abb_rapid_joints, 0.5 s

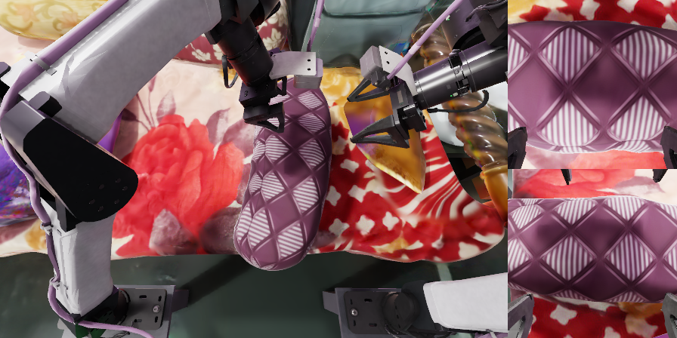R joints -4 97 88 -79 -44 -85, 319 -182 332, 8 69 -72, 99 -12 0, 89. L joints -34 128 135 -82 25 58, 354 -47 315, -6 -48 -88, -99 10 1, 89. Camera 55 -3 648, 45 1 -90, 1 -100 -1
T_ROB_R: MoveAbsJ [-3.7,96.7,88.4,-78.7,-44.3,-85.3], vmax, fine, tool0;
T_ROB_R: g_MoveTo 89.2;
T_ROB_L: MoveAbsJ [-34.4,128.2,134.7,-82.3,25.2,58.5], vmax, fine, tool0;
T_ROB_L: g_MoveTo 89.4;

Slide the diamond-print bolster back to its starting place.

T_ROB_R: MoveAbsJ [-3.9,94.6,74.4,-66.5,-39.5,-85.0], vmax, fine, tool0;
T_ROB_L: MoveAbsJ [-27.7,116.5,105.9,-67.1,32.7,66.0], vmax, fine, tool0;
T_ROB_L: g_MoveTo 89.6;
